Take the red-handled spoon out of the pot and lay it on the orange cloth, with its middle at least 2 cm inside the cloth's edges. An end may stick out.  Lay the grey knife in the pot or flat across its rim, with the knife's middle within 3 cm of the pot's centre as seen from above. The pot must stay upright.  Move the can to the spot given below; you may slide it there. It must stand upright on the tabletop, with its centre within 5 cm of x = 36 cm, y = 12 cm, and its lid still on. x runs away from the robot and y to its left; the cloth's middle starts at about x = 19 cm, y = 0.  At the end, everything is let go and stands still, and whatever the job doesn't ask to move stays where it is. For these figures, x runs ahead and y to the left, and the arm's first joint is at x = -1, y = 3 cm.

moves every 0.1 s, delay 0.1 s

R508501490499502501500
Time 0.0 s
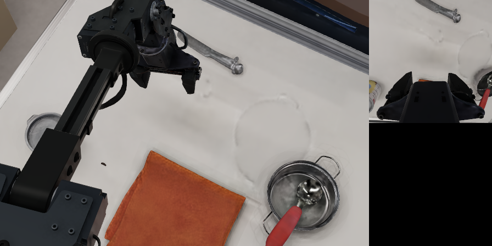C568 R496660323514599499403514519056

R519504480499505502500
R531505467498511505500
R540504459498515506500
R544505454498516506500
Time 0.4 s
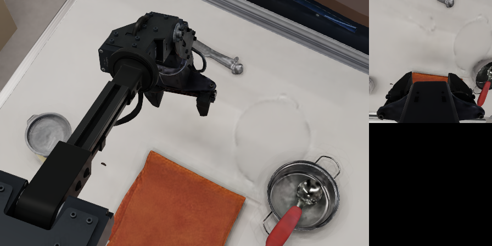C568 R504662312508599493405509529056

R544505452497516506500
R544506451497516507500
R543507450497517507500
R541510450496517507500
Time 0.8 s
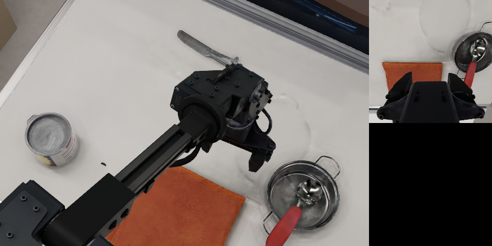C568 R521663292497599489412502548056

R539513451496516508500
R531517461497513506500
R524520469498510504500
R514520481499505502500
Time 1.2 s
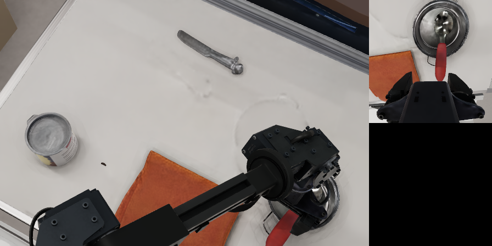C568 R530669278486598486421498561056

R508520488
R504512494
R502506496
R503503498
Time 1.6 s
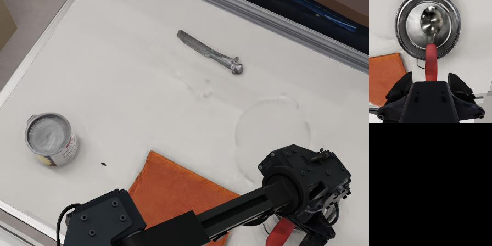C568 R532672277487598486421498561056

R503503498
R503503498
R502502498
hold
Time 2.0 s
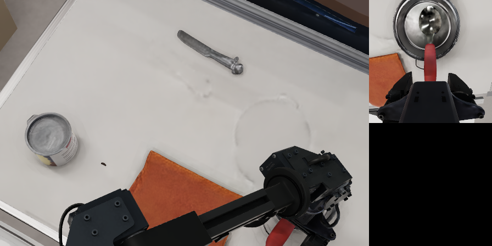C568 R532673277486598486421498562056

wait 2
R500503499
R498506499
R498505499
R498505498
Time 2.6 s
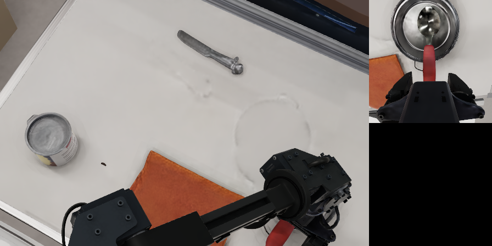C568 R532674276487598487421498561056

R498506498
R497505498
R498505498
R498506498500501500500
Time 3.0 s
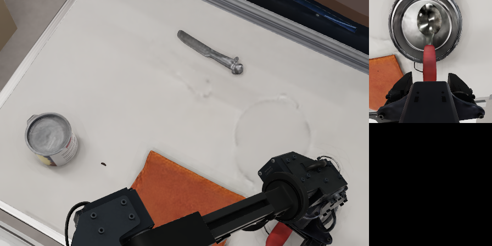C568 R532676276487598487421498561056

R498505499
R498505498
R499506499
R498505499
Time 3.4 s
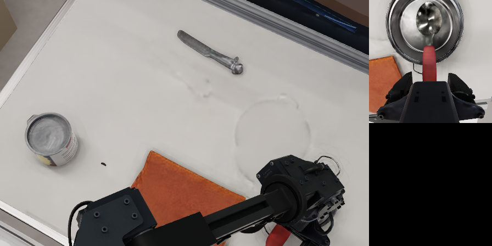C568 R531678276487598487421498562056

R499503499
hold
hold
hold
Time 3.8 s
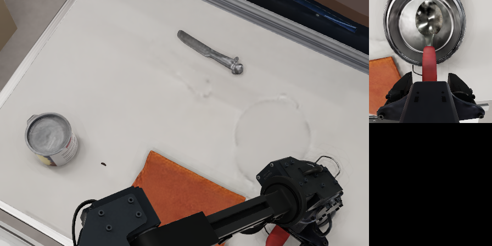C568 R531679275487598487421498562056

R499500500500500500495
R499500500500500500495
R499500499500501500490
R500499500500500500490
R500499500500500500490
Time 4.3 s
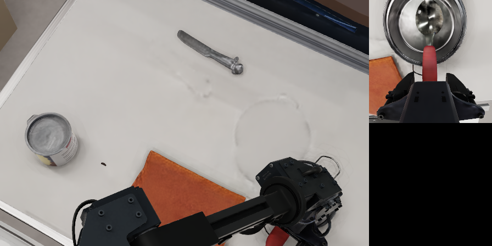C568 R531679275487598487421498562045

R500500500500500500490
R500499500500500500490
R500500500500500500490
R500499500500500500490
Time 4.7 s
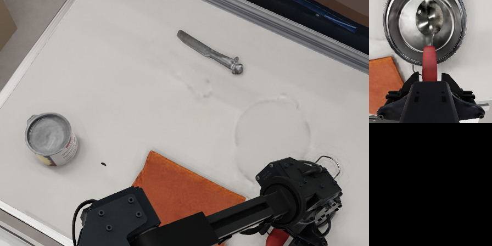C568 R531679275487598487421498562032

R500500500500500500490
R501500500500500500490
R500500500500500500490
R500500500500500500490
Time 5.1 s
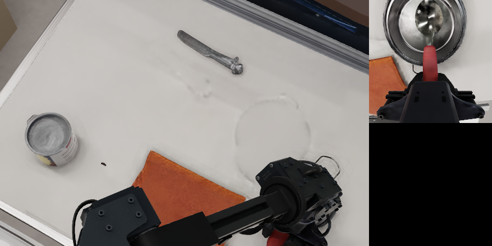C568 R531679275487598487421498562023

R500500500500500500495
R500500500500500500495
R500500500500500500495
R500500500500500500505
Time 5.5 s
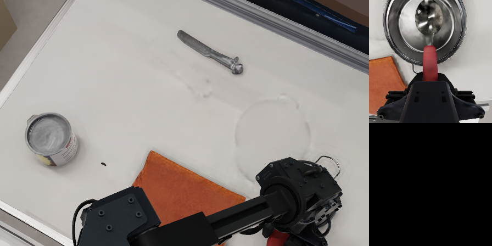C568 R531679275487598487421498562022

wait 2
R499491501
R499482501
R489471502500498500500
R479463505502496499500
R460474508505485497500
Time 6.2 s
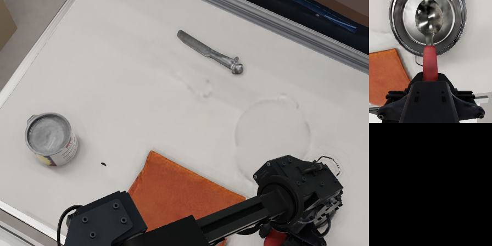C568 R526669274486598486420497559022

R442490509507474497500
R436504510508468497500
R438511510509467496500
R452518508509468497500
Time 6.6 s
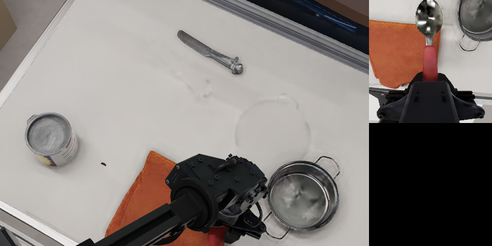C568 R506671277493599492404496528022

R464523506508468497500
R479522503505480498500
R487520501502491500500
R495515502500497500500
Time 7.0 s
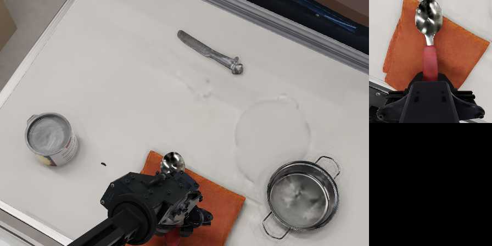C568 R498680280499600500400499499022

R497513500
R497508500
R498503500
hold
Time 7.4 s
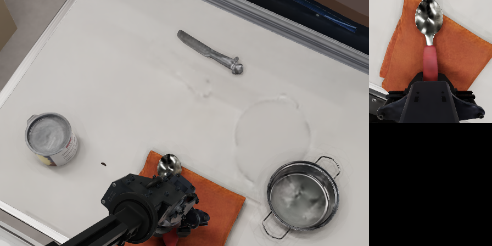C568 R498682280498600499400498498022

hold
hold
R499501500500499500520
R499500500500499500520
R500500501500499500514
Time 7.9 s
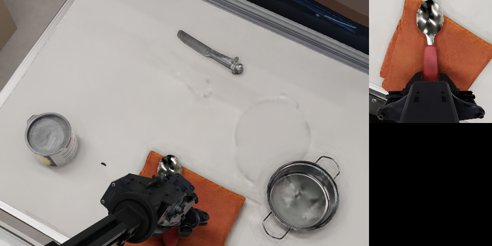C568 R498682280498600499400498497040

R499501500
R499500500
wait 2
R502487507
R504475514
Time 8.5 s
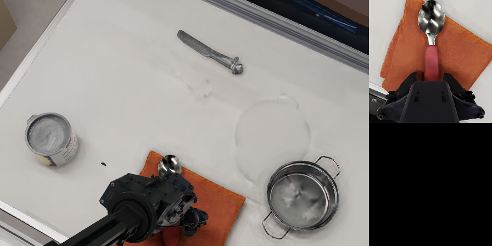C568 R497681280496600497400496496041

R509473537502495499500
R514477556503490499500
R515486565502481499500
R513497565500474500500
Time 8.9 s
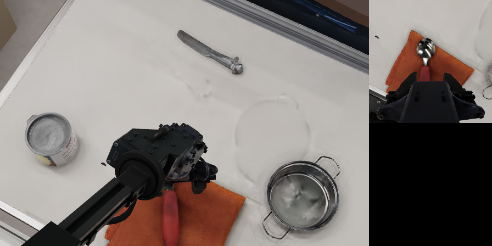C568 R503672302498600501402498479041

R512501565500472501500
R513502565500473501500
R513503565500473500500
R513503566500472500500
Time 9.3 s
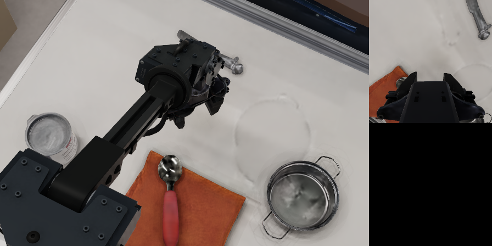C568 R509672330497600501418498442041

R512508563500472500500
R512514560500473500500
R508522543499481500500
R505528528499488500500
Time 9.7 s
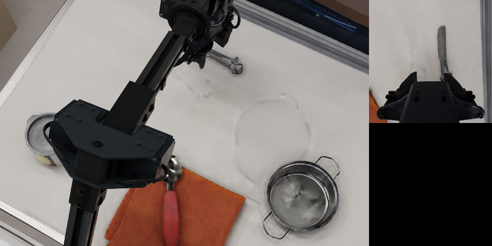C568 R513677352497600501441499420041

R502525513499494501500
R502520506
R501510502
R501502502
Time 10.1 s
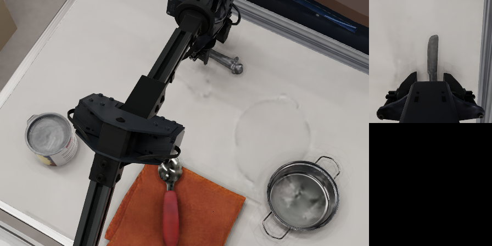C568 R513684354497600498443497418041

R501498502
R501498502
hold
hold
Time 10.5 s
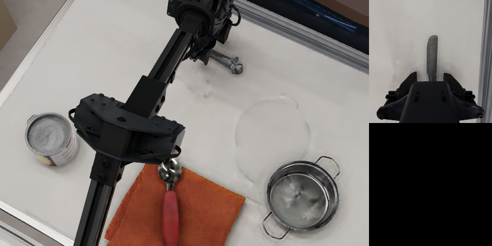C568 R513684354497600499443497418041

hold
hold
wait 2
R499502499
R499505498
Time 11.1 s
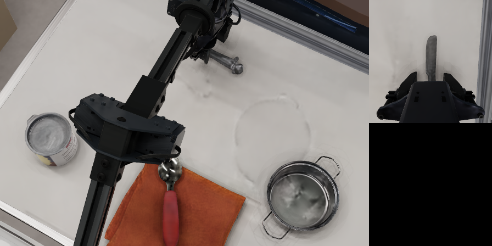C568 R514684355497600500444498417041

R499507498
R498508498
R498508498
R498508497
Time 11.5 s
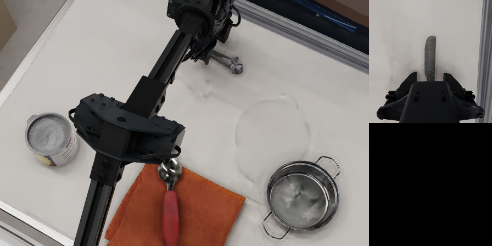C568 R514685355498600501444499417041

R498508498
R498509498
R498509498
R498510498
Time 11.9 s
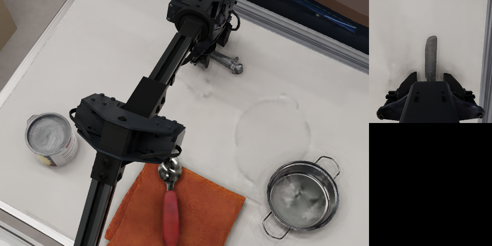C568 R514688355498600501443499418041

R498509499
R500500500
R500500500
R499503499
R499503499
R499502498499500500495
R499502498499500500495
R499502498499500501490
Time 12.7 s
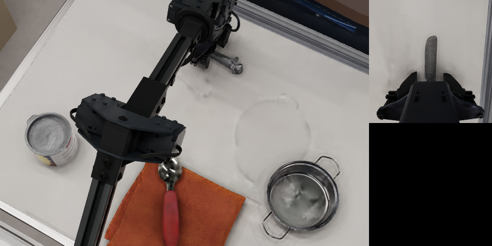C568 R514688355498600501444500417038

R498501499500500500490
R499502499500500500490
R499502499499500500490
R500501499500500500490
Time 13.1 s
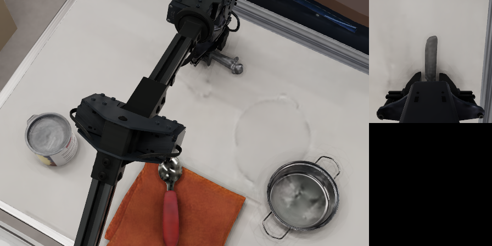C568 R514688355498600501444500417024

R499501499500500500490
R500501500500500500490
R500501500500500500491
R500501500500500500492
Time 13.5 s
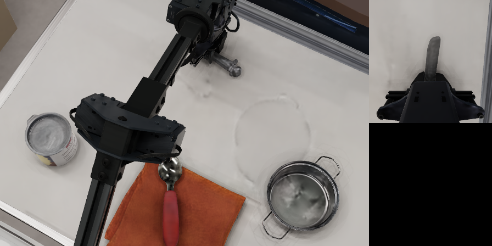C568 R514688355498600501444499417017

R500500500500500500495
R501490498500500500505
R502480497
R508467486
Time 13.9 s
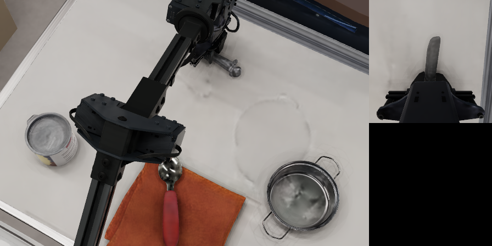C568 R513687354498600500444498417017

R515456476
R522459463501511500500
R532470449501522500500
R536484441500534500500
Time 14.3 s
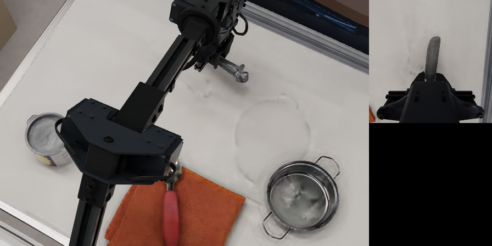C568 R518676341496600498437496422017

R536489440501541500500
R534492440501543500500
R533494440501543500500
R533495441501543499500
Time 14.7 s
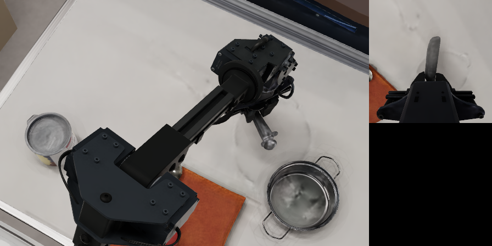C568 R532674312496600500403496477017

R533496441500544499500
R527499451501537500500
R522504460501530500500
R515509473500517500500
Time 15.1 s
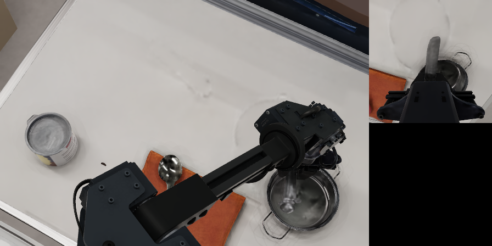C568 R540676295497600501402497520017

R510511484500506500500
R505511491
R502509496
R501506497
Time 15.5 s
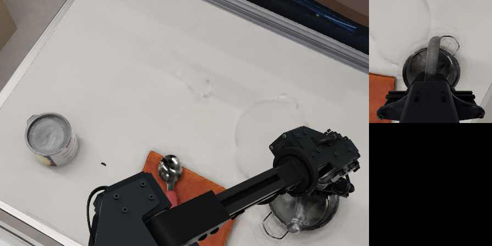C568 R542679291498600502403498526017

R501502498
hold
R502499499
hold
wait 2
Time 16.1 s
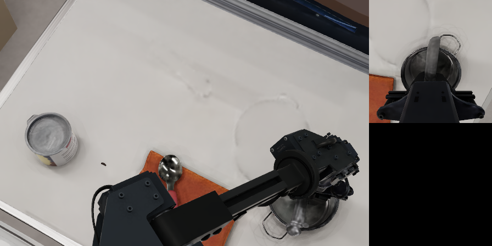C568 R542679290498600502404498527017

hold
hold
R500500500501500499515
R500500500500500500515
R500500500500500500511
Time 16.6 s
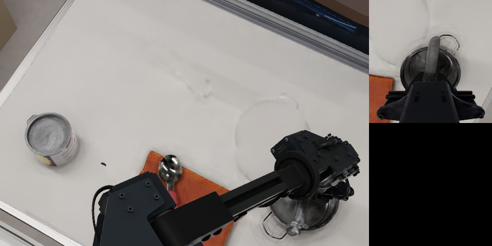C568 R542679290498600503404498527030

hold
hold
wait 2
R496486501
R491473501
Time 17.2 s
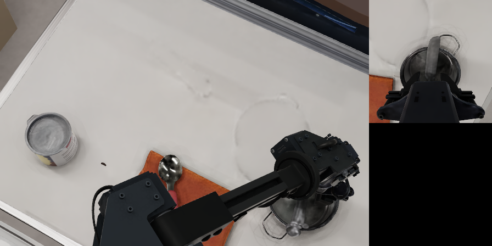C568 R542679290498600502404497527031

R471472500500502499500
R453475500502504498500
R440485499503507498500
R438490501504509496500
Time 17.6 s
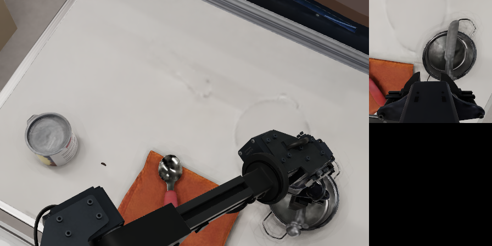C568 R526671288498600503406497534031

R436492500504511496500
R435493500505511496500
R435494501505511495500
R436495502504510495500
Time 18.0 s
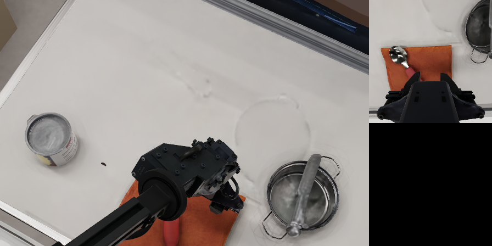C568 R500670286503600507416499554031

R436496506505509496500
R435498509505509496500
R435500513505508496500
R434502516505506496500
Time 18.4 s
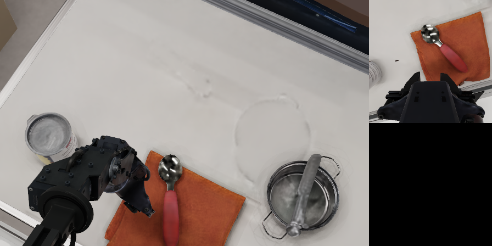C568 R475669289511599511430500572031

R435504519504506496500
R436506521503507497500
R442507523502507497500
R449508522502507497500
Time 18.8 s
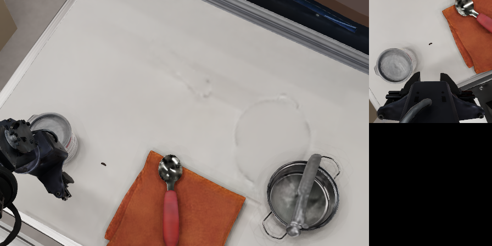C568 R449671298517597515444497583031

R461507518501504497500
R471506514500501498500
R485503508
R494501503
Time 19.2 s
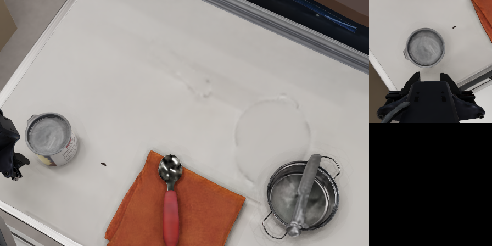C568 R440673303519597515447497585031

hold
hold
hold
hold
hold
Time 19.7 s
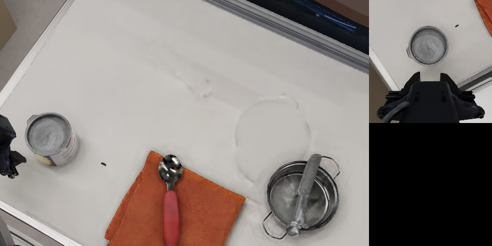C568 R439673303520597515447498585031

hold
R500514500
R501529499
R505533501
R511528501
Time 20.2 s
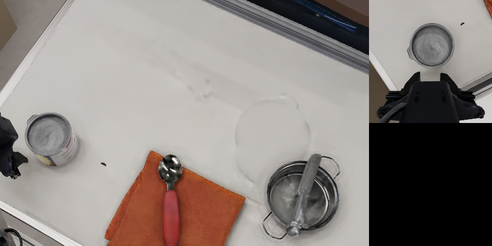C568 R439680303520597516446497584031

R517516507
R522507510
R524502512
R524501513
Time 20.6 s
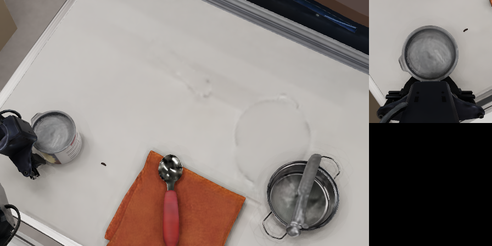C568 R446685307520597515446499584031

R524501514
R523501514
R523501515
R523500515
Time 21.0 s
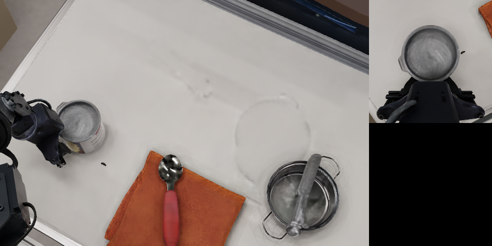C568 R454685311521597514446499584031

R523500514
R523500514
R523501514
R523501514
